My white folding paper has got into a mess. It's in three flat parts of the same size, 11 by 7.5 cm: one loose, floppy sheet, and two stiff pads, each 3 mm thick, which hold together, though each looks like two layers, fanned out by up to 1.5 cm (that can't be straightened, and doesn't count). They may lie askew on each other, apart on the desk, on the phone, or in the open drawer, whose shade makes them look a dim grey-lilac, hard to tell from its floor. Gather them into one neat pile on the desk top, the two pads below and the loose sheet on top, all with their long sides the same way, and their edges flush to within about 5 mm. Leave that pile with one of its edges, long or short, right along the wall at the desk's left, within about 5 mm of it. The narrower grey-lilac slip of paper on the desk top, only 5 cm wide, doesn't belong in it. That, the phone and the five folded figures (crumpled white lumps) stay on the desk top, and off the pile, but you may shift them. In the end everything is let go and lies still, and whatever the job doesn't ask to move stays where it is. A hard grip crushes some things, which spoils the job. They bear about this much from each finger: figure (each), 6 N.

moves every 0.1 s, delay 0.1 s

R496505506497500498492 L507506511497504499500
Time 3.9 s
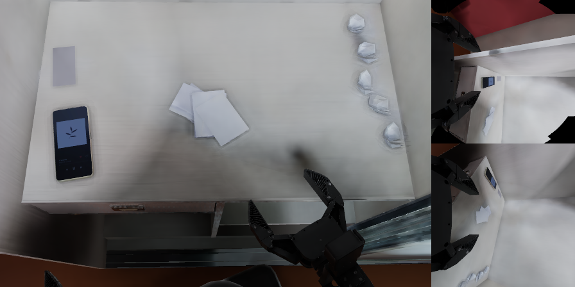C571 R530671299454526585587498549108e591619174 L423670261479526594598502521108e458621126

R491510513495499497492 L515512521495508497500
R481513526493498496477e522535535 L520514540494510496492e453540518
R476519535489498494481e523551552 L521519552493511495492e446556533
R468516540489495494470 L518515562495510497489
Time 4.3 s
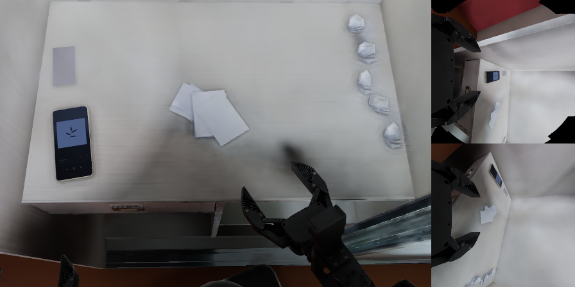C571 R526679305456540580587498549094e593628182 L429678271491537593599498511105e448631131

R468512544491496495479 L511515564495505498493
R469512548491498494470 L505515565496500499494
R469513550490498494479e467558587 L502514567498498500500
R473507543493498497479e472539574 L498515567499495501500e494538572
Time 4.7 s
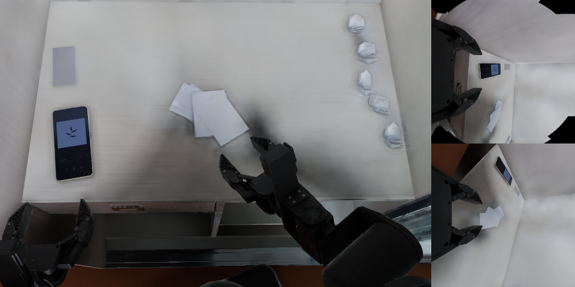C571 R515690320458559569585500553061e589652207 L432687295496545589600496506096e438654154

R481503535496498497487 L494515566498493503500e496529572
R490502517498499498493 L496512554499494502500
R495497508 L496507543500495502500
L498505522500497501500
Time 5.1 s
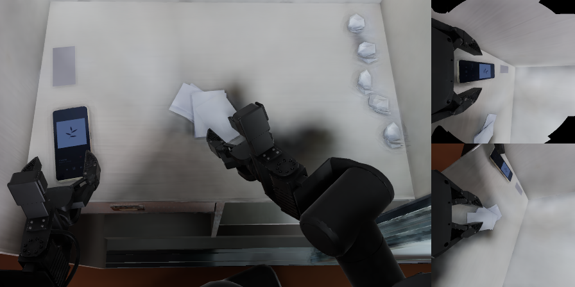C571 R509692330459564564584500554045e581662226 L430693318487547587599499515095e438665178

L500500508e494501508
Le492499501
hold
hold
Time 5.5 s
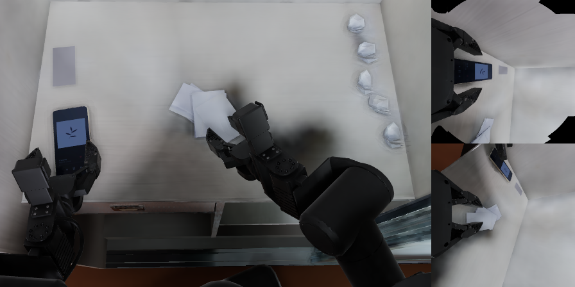C571 R509692330458564564584500554045e581662227 L429693321485547587599500517095e437666183

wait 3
L498513507500500500495
L496526514500500500495
R491511508500500500489 L496528512499500500495
R483522517500500500489 L498522508e486499508
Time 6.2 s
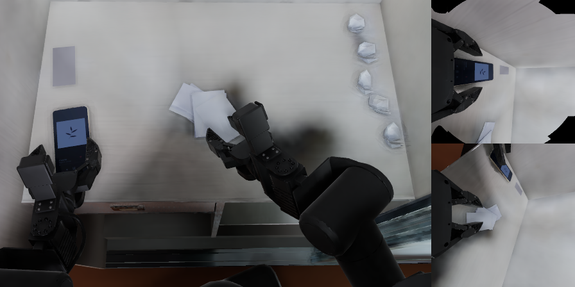C571 R508692331459564564584499554044e580662227 L428699325485547587599500517091e436666185

R482524516500500501487 L499515505e483498505
R486520512500500501492e501500514 L498512502
R491516506500500500494e505498511 L500507501
R497512504 L500506500
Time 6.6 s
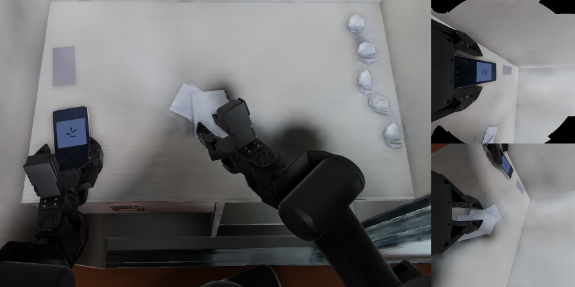C571 R502701336459564565584500554030e579663232 L428705327485547587599500517089e432666187

R498508501 L500503500e490498501
R500506501 L500500500e488497501
R500502501500499500472 L499499500500500501475
R500501500500499500472 L500499500500500501475
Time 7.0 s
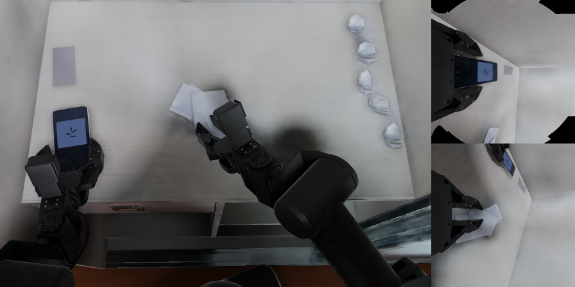C571 R502704337459564565584500554024e579663233 L428706327485547587599500517087e430665187

R500501500500500500481 L500500500500500500480
R501501500500500500492 L500500500500500500487
R501501500500500500492 L500500500500500500487
R501501499500500500492 L500500500500500500487
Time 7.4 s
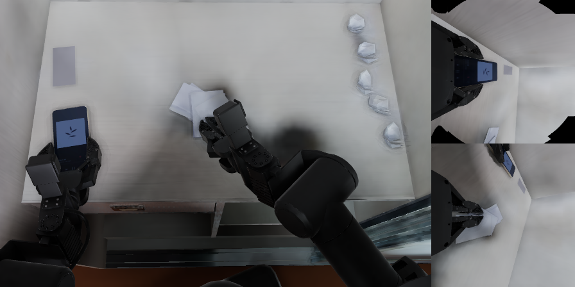C571 R501704337458564565584500554008e580662233 L428706327485547587599500517078e430665187

hold
hold
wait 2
R500497500 L501496503
R500494500 L503493507
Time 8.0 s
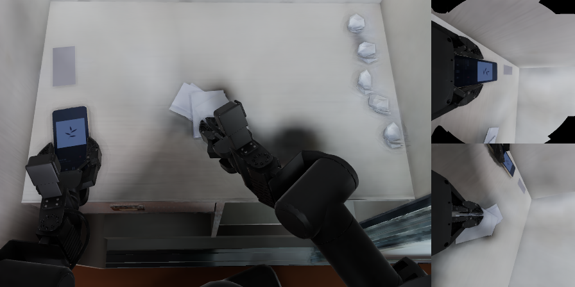C571 R502704337458564565584500554009e580662233 L428706327485547587599500517078e430665188

R499481499 L511490522500502500490
R496468499 L518487535e498501535
R485453494501496501492 L521488545502503500490e499499544
R476447487501493501492e486504522 L522493548501504500490
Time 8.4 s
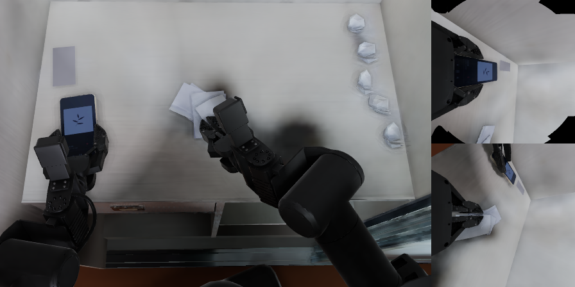C571 R501697335458566563583500556009e578663235 L433704336487548587599500515078e430666197

R463455482502490502492e488502523 L519499540
R455469477503487502492 L514500531
R459486476501488501492 L509503520501501500490e494494520
R468493481501491501492 L507503514e489494515
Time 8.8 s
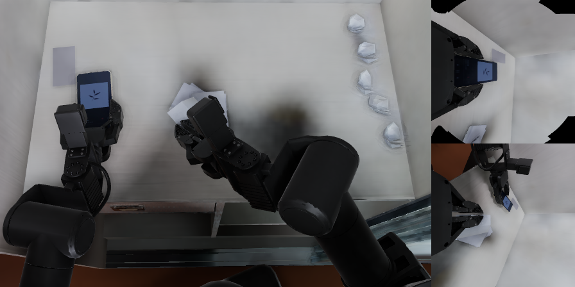C571 R487684326449565556574500567009e574664242 L440705349489548587599499512078e432665210

R482497491501495501492e504497512 L501502509
R493498498e509496512 L502501505
R500499503 L501500503
R499497502 L501500502e495498502
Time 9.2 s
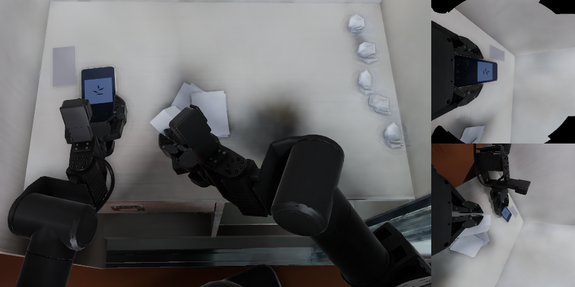C571 R482683322445564553570500572009e575663245 L440706352490547588599500512078e430663214

R498497501 Le495498502
R499498501
R499498501
hold
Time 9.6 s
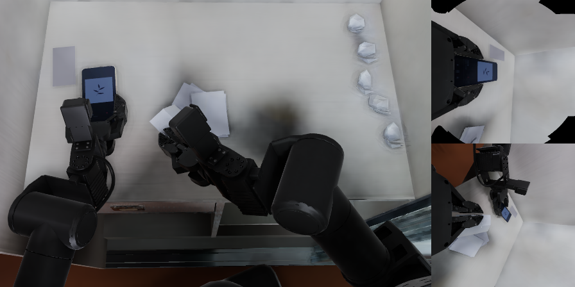C571 R481683322445564554570500572009e575663246 L441706352490547588599500512078e429663214

hold
hold
hold
hold
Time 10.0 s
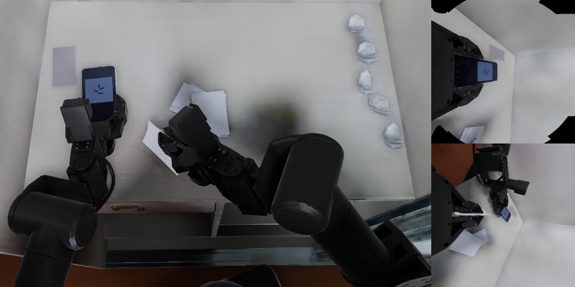C571 R481683323445564554570500572009e575663246 L441706352490547588599500512078e429663214

hold
hold
hold
hold
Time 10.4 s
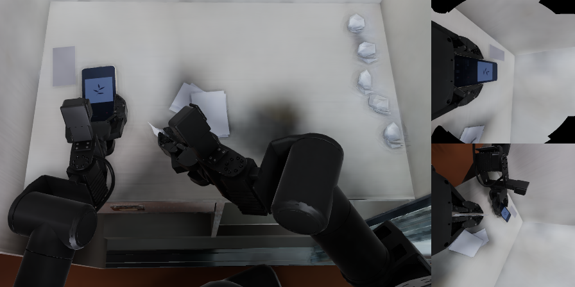C571 R481683323445564554570500572009e575663246 L440706352490547588599500512078e429663214

hold
hold
hold
hold
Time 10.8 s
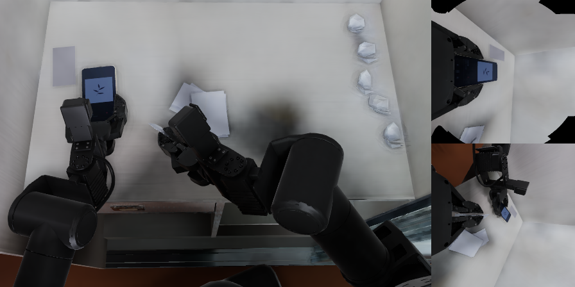C571 R481683323445564554570500572009e575663246 L440706352490547588599500512078e429663214

hold
hold
hold
hold
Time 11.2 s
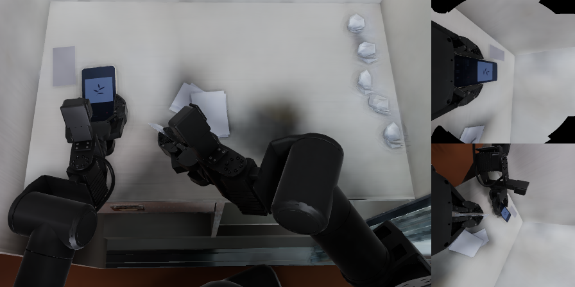C571 R481683323445564554570500572009e575663246 L440706352490547588599500512078e429663214

hold
hold
hold
hold
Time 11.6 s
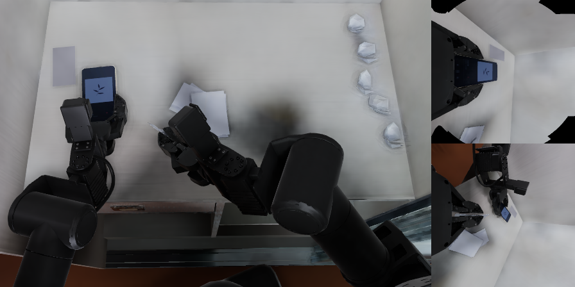C571 R481683323445564554570500572008e575663246 L440706352490547588599500512078e429663214

hold
hold
hold
hold
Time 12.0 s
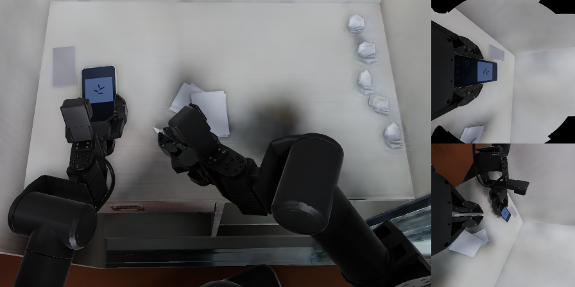C571 R481683323445564554570500572008e575663246 L441706352490547588599500512078e429663214

hold
hold
hold
hold
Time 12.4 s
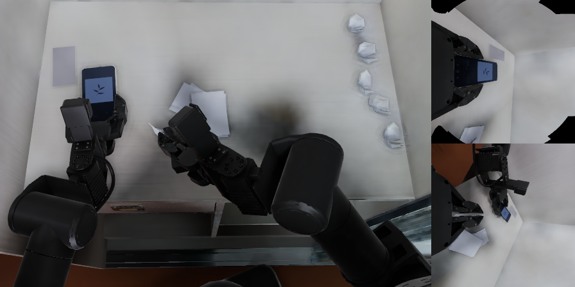C571 R481683323445564554570500572008e575663246 L441706352490547588599500512078e429663214

hold
hold
hold
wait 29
R491511493 L500500500500500500515
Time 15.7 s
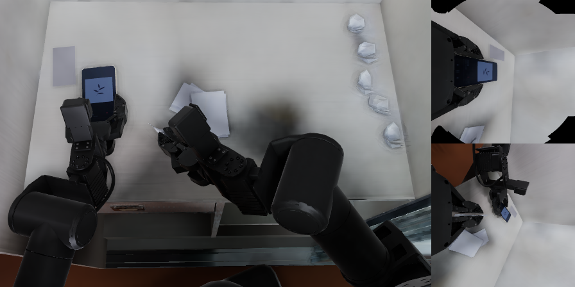C571 R481683323445564554570500572008e575663246 L441706352490547588599500512078e429663214

R482521487 L500500500500500500515
R478531479 L501495498500500500513
R479532478 L501491496500500500505e488497499
R483534479 L497481484e481497487
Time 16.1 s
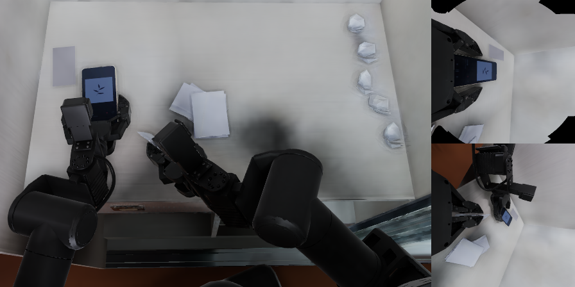C571 R474690318445563555570500571008e575664243 L441705352490547588599499512091e428663213

R487535483 L493471474501500502500
R492530487e505499499 L491470456503498501500
R494524490e504499501 L486476442503497500500
R498516495 L486485433502498500500
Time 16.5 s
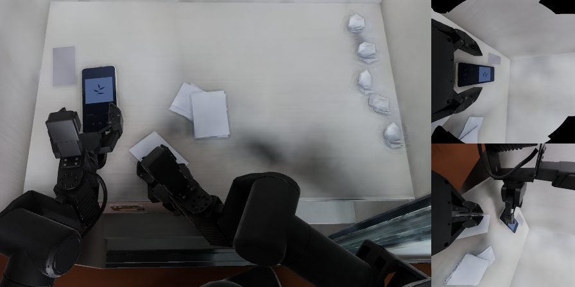C571 R469701313445563554570500571008e575664241 L438693339488544589599500514092e420662202

R499510498 L486486432503498501500
R500505499500500499514 L491487431503500501500
R501503499500500499512 L494486431503501501500
R501497500500500500518 L495485432503502501500e484463431
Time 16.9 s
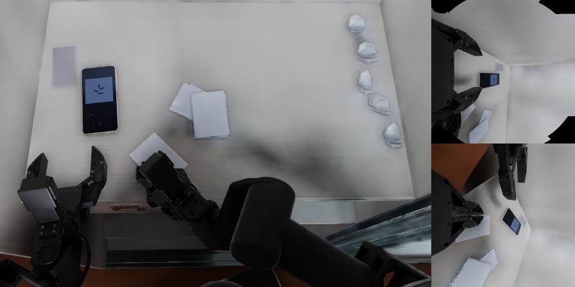C571 R468704312445564554570500572013e576663241 L434686313486539591599500515092e412655176

R500492500500500500512 L497485431503503501500e485453434
R501484501500501500509 L498485430502503500500
R500477502500501500505 L500486430502504500500
R500484503 L501488439502504501500
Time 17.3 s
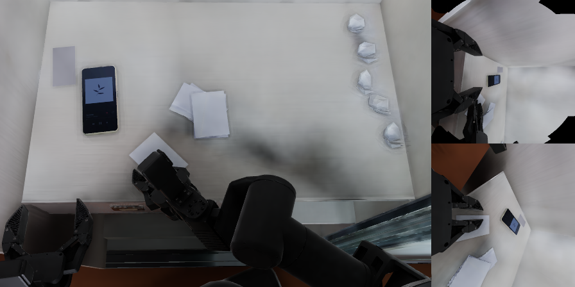C571 R468700311446565553570500572028e575664241 L432677287489532594599500512092e405637152

R499493503e502499506 L503493446500504501500
Re504498505 L502498469
R501501502 L502503488e501490494
Le504500496
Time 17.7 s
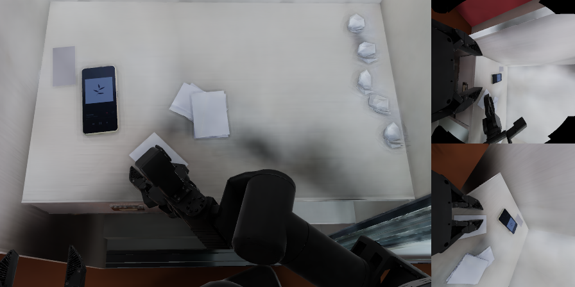C571 R468697311445564554570500571030e574664242 L433674270493531595600500508092e399618143

hold
hold
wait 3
R508499506500504500507
R516498512500509500507
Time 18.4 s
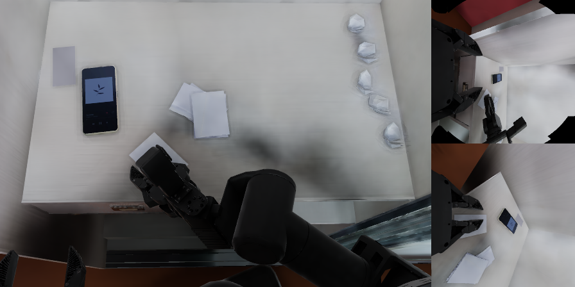C571 R469698312446564554571500571030e574664242 L433674270493531595600500508092e400618142

R529495523500517501521
R538494530500523501518
R543495535499525501528
R542496534499525501520e486503492
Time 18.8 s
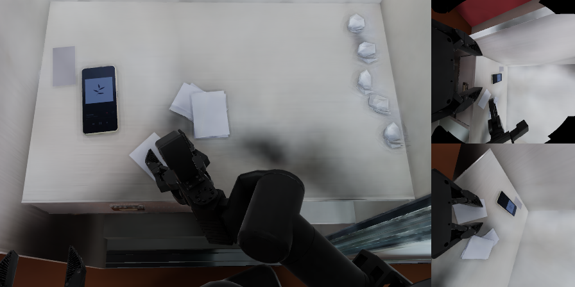C571 R481696322462564567586499551051e571665236 L433674270493531595600500508092e400618142

R544498536500525500528e488502500
R543498538500524500520
R533497530500519501520
R524497522500514501512e496500511
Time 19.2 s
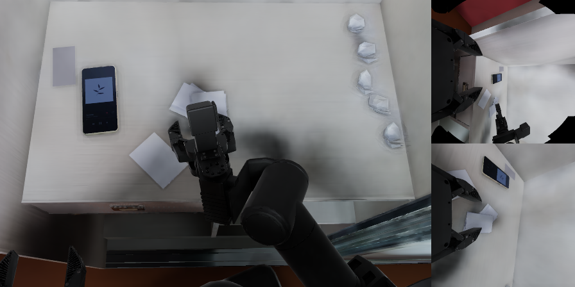C571 R498695337486564575598500519081e565666234 L433674270493531595600500508092e400618142

R513499512500507500506e503499511
R505499506
hold
hold
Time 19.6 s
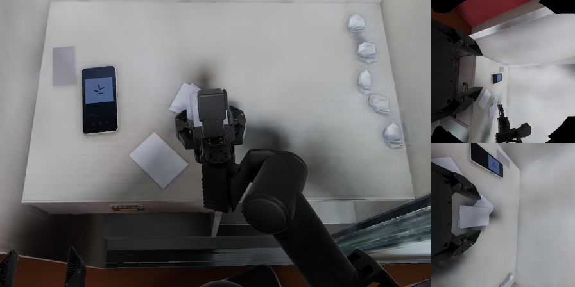C571 R503694341492564576599500510089e565666237 L433674270493531595600500508092e400618142

hold
R500512508
R499525517500499500500
R500527514e514496517
R500521509500499499500e515496517
R500515505
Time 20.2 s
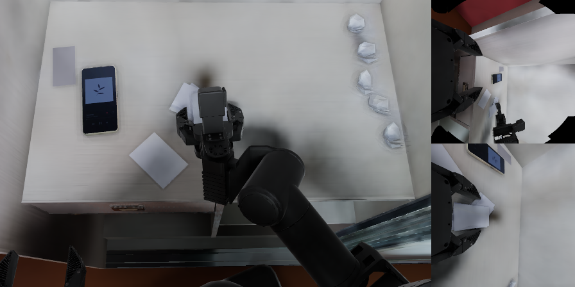C571 R502702346491564576599500511089e567666240 L433674270493531595600500508092e400618142

R499511502
R499507501
R500506501e509497508
R500503500e511496510
